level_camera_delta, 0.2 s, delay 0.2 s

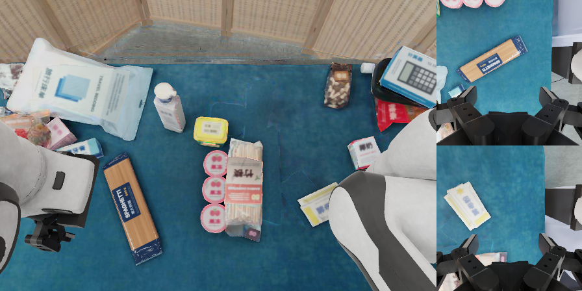R 273 658 91, -2 98 -19, -9 -19 -98, 85. L -238 558 100, 1 100 -2, -9 -2 -100, 85. Camera 873, 1 93 36, 100 -1 0

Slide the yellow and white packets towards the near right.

R511621553472507503500
